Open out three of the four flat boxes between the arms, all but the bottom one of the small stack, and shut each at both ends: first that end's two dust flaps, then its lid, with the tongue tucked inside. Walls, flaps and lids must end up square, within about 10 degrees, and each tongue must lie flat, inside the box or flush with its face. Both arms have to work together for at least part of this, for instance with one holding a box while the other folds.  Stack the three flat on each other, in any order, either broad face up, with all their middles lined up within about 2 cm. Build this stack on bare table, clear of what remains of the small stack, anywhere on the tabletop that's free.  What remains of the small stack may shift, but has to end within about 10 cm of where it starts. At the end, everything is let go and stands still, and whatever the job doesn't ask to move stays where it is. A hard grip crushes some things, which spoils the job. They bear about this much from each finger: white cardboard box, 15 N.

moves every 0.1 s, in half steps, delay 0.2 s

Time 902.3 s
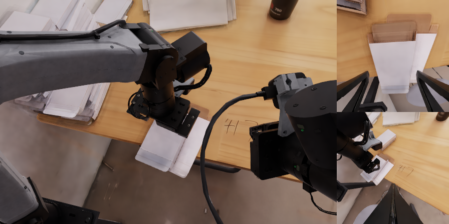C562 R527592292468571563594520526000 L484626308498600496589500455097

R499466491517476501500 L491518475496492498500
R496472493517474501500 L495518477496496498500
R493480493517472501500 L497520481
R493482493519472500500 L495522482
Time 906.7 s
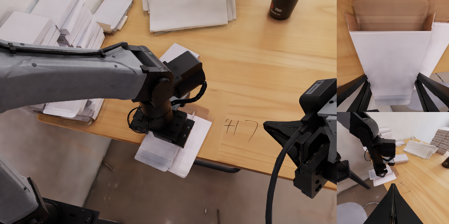C562 R529582289438542566573501568000 L482633304500600494591498459086

R484478520503500501508 L516432514498526478500
R482484521506500501505 L528414525497540469500
R483484525 L532398532495546463500
R483488522504502502508 L539400544494550461500
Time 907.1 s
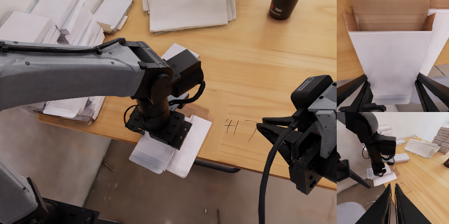C562 R526584292438544565573502568009 L480629303499599488587495451086

R483492522503502501506 L543404549494552461500
R483494522503502501509 L549418559494554461500
R483494522503502501506 L551438562493554462500
R483494522503502501509 L550460563490556466500
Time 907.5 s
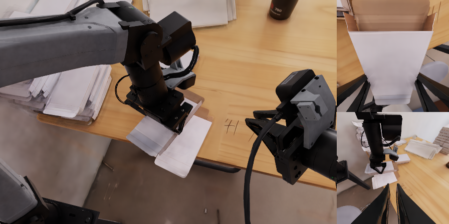C562 R524585294438544565573502568018 L484617309510598483575482437086

R484496524503502501506 L548468564490556466500
R484496524504500502509 L545472557491556463500
R484496524504500502506 L539474546493554462500
R482498521503500501509 L528478530507584455500
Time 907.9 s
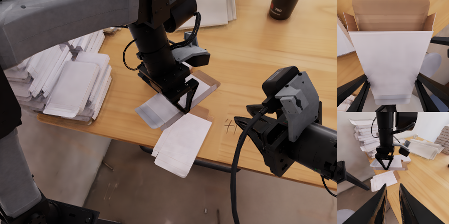C562 R521587298438544565573501568030 L492613320517594471552466422086

R481502522500500500506 L521480518525614446500
R481500522503502501508 L513480509536636441500
R482496523503502501506 L510480508541648438500
R485492521 L508480509546652438500
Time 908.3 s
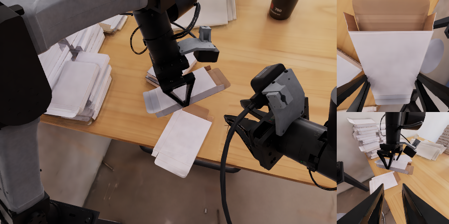C562 R518589300438544565573502569040 L494613323520592466514463408086

R488492519 L508480509546654438500
R486486523502502499500 L506482510534612453500
R484486524501500497500 L506482510522570467500
R484484524499500498500 L506482510510536479500
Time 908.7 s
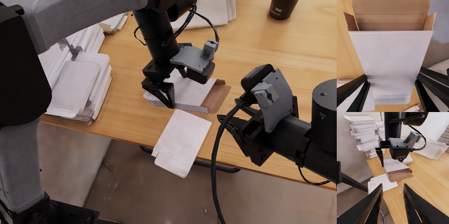C562 R516592302439545565573502568044 L496612324521592468443485419086

R489484516 L506482510506518484500
R489486516501500497500 L507482512504510488500
R487486517500500496500 L506482510502506489500
R487488520497500495500 L505484508502502492500
